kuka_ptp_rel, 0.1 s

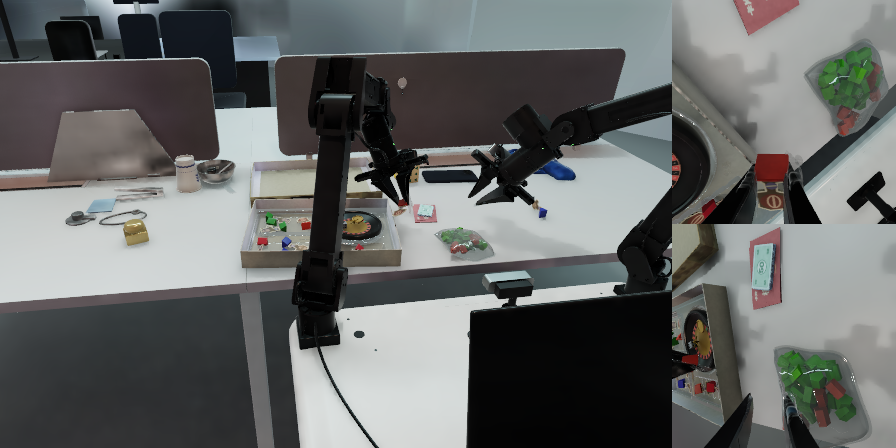R joints 36 71 45 -22 -8 60, 260 -78 107, 40 50 -77, -23 -75 -62, 23. L joints -27 113 96 -74 22 9, 301 78 94, -26 -35 -90, -50 -75 43, 20. Camera -619 366 559, 87 -13 -48, -15 -99 0

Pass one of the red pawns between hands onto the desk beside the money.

R: PTP_REL {A1 2.33, A2 0.07, A3 -1.42, A4 3.39, A5 2.15, A6 2.70}
R: GRIP(23.6)
L: PTP_REL {A1 -0.81, A2 1.40, A3 1.76, A4 -0.03, A5 1.03, A6 -0.62}
L: GRIP(7.8)
